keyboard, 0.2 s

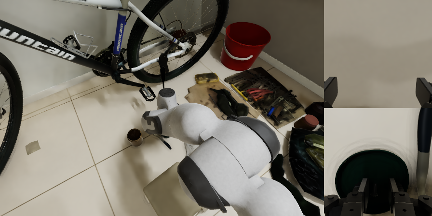R 20 877 463, 0 100 -3, -72 -2 -69, 22. L -390 601 -76, 0 100 -1, 48 -1 -88, 85. Camera 903, 0 82 58, 100 0 0

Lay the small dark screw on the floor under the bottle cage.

R> f3 x1
